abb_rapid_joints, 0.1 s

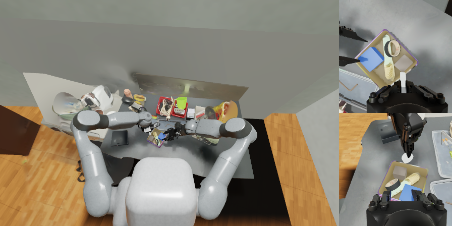R joints 42 56 -118 98 82 2 -22, 418 -12 98, -1 64 -77, 99 -12 -11, 48. L joints -41 -66 104 -93 -1 -7 48, 455 101 94, 1 -5 -100, -31 95 -5, 11. Camera 42 -46 1295, 44 -1 -90, 2 -100 2
T_ROB_R: MoveAbsJ [41.8,56.3,-118.4,97.6,81.6,2.2,-21.7], vmax, fine, tool0;
T_ROB_R: g_MoveTo 48.0;
T_ROB_L: MoveAbsJ [-40.5,-65.9,104.0,-93.4,-0.9,-7.4,47.8], vmax, fine, tool0;
T_ROB_L: g_MoveTo 11.3;

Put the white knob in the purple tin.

T_ROB_R: MoveAbsJ [41.6,52.8,-120.6,97.6,76.5,7.6,-22.1], vmax, fine, tool0;
T_ROB_R: g_MoveTo 47.8;
T_ROB_L: MoveAbsJ [-38.6,-69.1,101.6,-90.4,-1.4,-8.0,48.9], vmax, fine, tool0;
T_ROB_L: g_MoveTo 0.0;
